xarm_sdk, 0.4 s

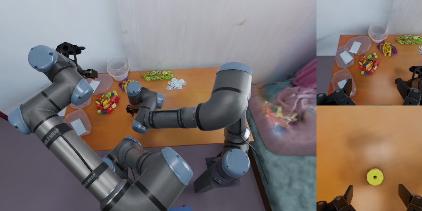R 351 149 60, 0 0 -100, -34 -94 0, 87. L 372 361 442, 49 1 -87, 0 -100 -1, 87. Camera -177 48 1079, 51 -2 -86, -6 -100 -2
right.set_servo_cartesian([350.9, 148.6, 59.8, -179.9, 0.1, -19.8])
right.set_gripper_position(847)
left.set_servo_cartesian([372.4, 360.9, 442.2, -179.5, -29.2, -0.4])
left.set_gripper_position(848)

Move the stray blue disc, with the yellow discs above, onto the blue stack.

right.set_servo_cartesian([352.3, 146.7, 16.9, -180.0, 0.1, -19.8])
